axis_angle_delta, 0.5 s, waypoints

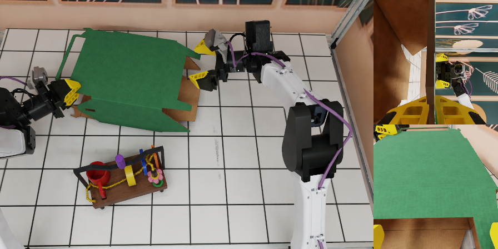R 538 -79 141, 17 93 -31, 98 -18 0, 92. L 471 242 124, 58 -82 0, 1 0 100, 3. Camera 1 -4 859, 44 -5 -90, -3 -100 5

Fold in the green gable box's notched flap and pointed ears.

right position: 0.5 1.1 -5.1; rotation: -0.13 0.67 -0.73 0.9; gripper: 9.2
left position: 0.0 0.0 0.0; gripper: 0.0
